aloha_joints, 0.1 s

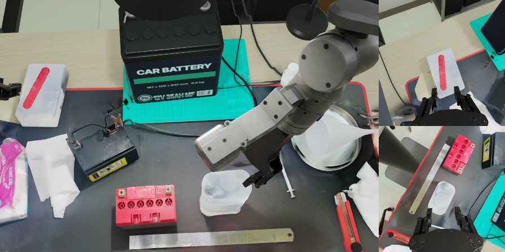R joints 111 46 -112 -111 42 22 65, 298 -61 221, -21 34 -92, 85 53 1, 45. L joints 60 106 -42 -97 -97 35 -2, 495 369 145, 53 -21 -82, -33 -94 3, 33. Camera 121 22 823, 38 -1 -92, -2 -100 0
[1.053, 1.848, -0.736, -1.688, -1.688, 0.616, -0.040, 0.46, 1.937, 0.796, -1.950, -1.943, 0.728, 0.384, 1.137, 0.62]

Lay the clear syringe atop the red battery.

[1.053, 1.848, -0.736, -1.688, -1.688, 0.616, -0.040, 0.46, 1.926, 0.764, -1.988, -1.855, 0.626, 0.192, 1.228, 0.27]
